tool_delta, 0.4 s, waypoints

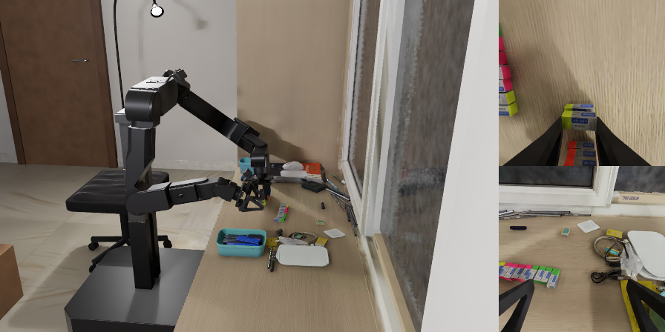R 45 708 1538, 94 34 -10, -9 -3 -100, 99. L 53 781 1748, 6 98 -19, -96 11 25, 33. Camera 813, 0 34 94, 100 0 0

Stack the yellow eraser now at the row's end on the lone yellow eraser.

L500500504500500500525
